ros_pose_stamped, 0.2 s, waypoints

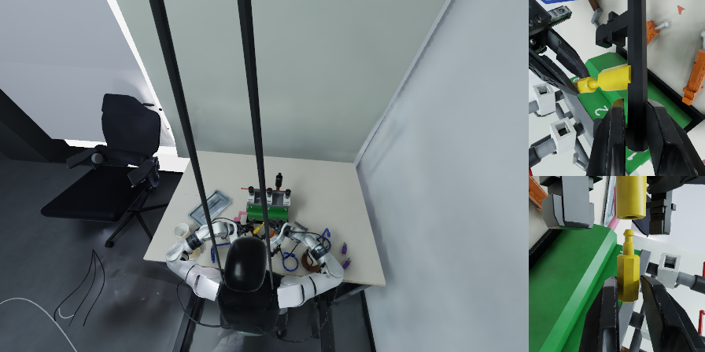R 312 -43 153, 47 82 -34, 0 39 92, 16. L 270 37 141, 38 -71 -59, -11 60 -79, 14. Camera -124 -46 1026, 63 4 -77, 9 -100 2
right_pose: {position: {x: 0.3117, y: -0.0433, z: 0.1534}, orientation: {x: 0.133, y: 0.808, z: 0.538, w: 0.201}}
right_gripper: {position: 0.0156}
left_pose: {position: {x: 0.2696, y: 0.0369, z: 0.1410}, orientation: {x: -0.134, y: 0.882, z: -0.426, w: 0.148}}
left_gripper: {position: 0.0138}

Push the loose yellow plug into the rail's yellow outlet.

right_pose: {position: {x: 0.3117, y: -0.0430, z: 0.1534}, orientation: {x: 0.133, y: 0.808, z: 0.538, w: 0.200}}
right_gripper: {position: 0.0000}
left_pose: {position: {x: 0.2697, y: 0.0370, z: 0.1409}, orientation: {x: -0.135, y: 0.882, z: -0.426, w: 0.148}}
left_gripper: {position: 0.0000}
